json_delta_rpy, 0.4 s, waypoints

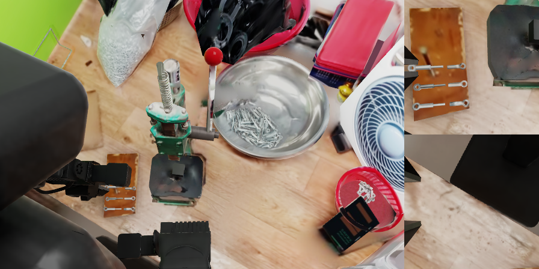R 152 -120 65, 2 0 -100, 88 48 2, 50. L 200 147 48, 21 -10 -97, -90 -41 -15, 9. Camera 58 -206 947, 38 20 -90, 46 -89 0

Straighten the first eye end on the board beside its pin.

{"right": {"position": {"x": 0.1, "y": 0.0, "z": 0.1}, "rotation": {"roll": 0.0, "pitch": -0.8, "yaw": 0.4}}, "left": {"position": {"x": 0.9, "y": 0.7, "z": -12.9}, "rotation": {"roll": 0.0, "pitch": -0.1, "yaw": 1.4}, "grip": 0.00}}
